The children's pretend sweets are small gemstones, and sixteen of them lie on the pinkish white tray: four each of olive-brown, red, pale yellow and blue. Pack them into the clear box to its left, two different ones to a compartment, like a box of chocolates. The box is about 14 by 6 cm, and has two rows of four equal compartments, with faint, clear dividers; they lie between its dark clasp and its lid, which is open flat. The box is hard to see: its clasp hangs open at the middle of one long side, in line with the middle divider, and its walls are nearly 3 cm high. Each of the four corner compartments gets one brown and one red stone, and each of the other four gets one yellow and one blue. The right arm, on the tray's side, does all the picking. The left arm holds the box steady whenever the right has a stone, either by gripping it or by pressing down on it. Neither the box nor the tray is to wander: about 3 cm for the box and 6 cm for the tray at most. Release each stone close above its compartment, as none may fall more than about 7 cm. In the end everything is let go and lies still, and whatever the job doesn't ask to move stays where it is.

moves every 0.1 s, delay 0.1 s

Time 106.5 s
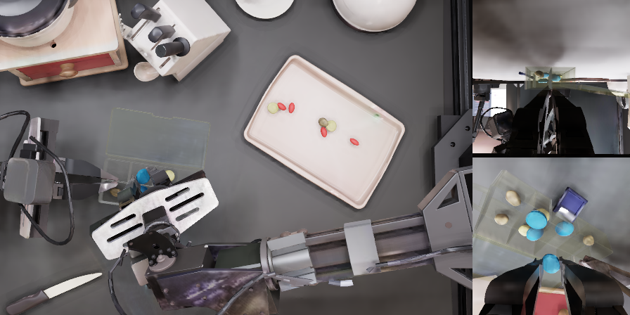C583 R487670247483591537589499545016 L479670245590543492509500600000

R497496499501499501510 L491510501499499504500
R497495499500499501508 L491510501499499504500
R498495498 L491510501499499505500
R498496498 L490510501500499505500
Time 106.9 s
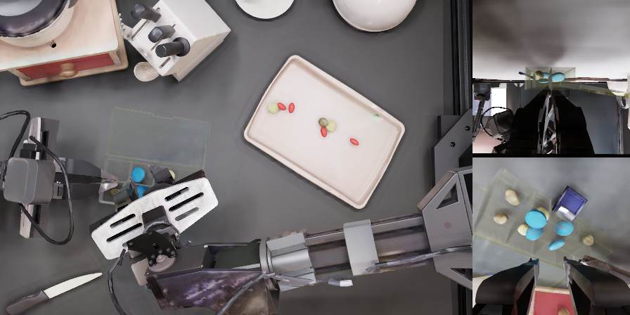C583 R487670247483591538589498545025 L479670245590543492509500600000

R498495499 L490510501500500505500
R508491500 L490510501499500505500
R518488501 L490510502499499505500
R535482503498496500500 L490511501500499505500
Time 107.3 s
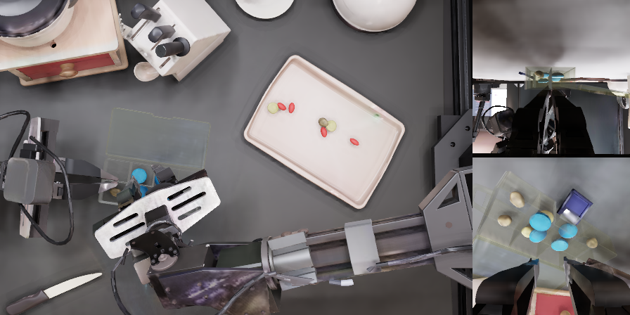C583 R489670248484591538589497545025 L479670245590543492509500600000

R546476503496493499500 L491511501500499505500
R557478505494491497500 L491510501499499504500
R565484507493491496500 L491510501499499504500
R569490508492491495500 L491510501499499504500
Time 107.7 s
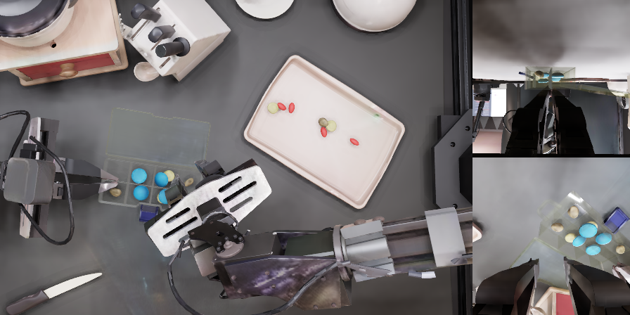C583 R506665248484593532585496553025 L479670245590543492509500600000

R570494511492491495500 L490511502500499505500
R572499512491490494500 L490510501500500505500
R572500511491490493500 L491510502499499505500
R572502511491491493500 L491510501500499505500
